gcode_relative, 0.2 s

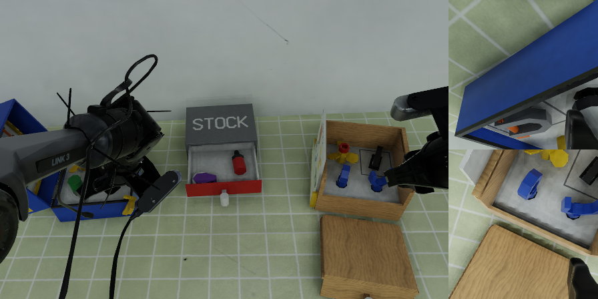R 351 -210 151, 45 11 -88, 23 -97 0, 20. L 429 255 62, 32 41 -86, -79 62 0, 22. Camera 24 42 581, 67 2 -74, -1 -100 -4

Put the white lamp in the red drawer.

T1 G91 G1 X0.0 Y0.0 Z0.0 A0.0 B0.0 C0.0 S19.4
T2 G91 G1 X0.6 Y0.4 Z22.5 A0.0 B0.0 C0.0 S17.0
